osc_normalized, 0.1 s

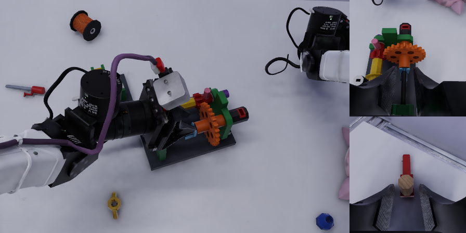R 566 -452 29, 53 -79 -31, -83 -55 0, 38. L 298 -44 135, 30 -92 -26, -95 -31 2, 26. Camera 3 12 706, 47 -5 -88, -1 -100 5

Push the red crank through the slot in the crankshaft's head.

[0.010, -0.015, -0.006, 0.000, 0.000, 0.000, 0.14, 0.000, 0.000, 0.000, 0.000, 0.000, 0.000, 0.42]
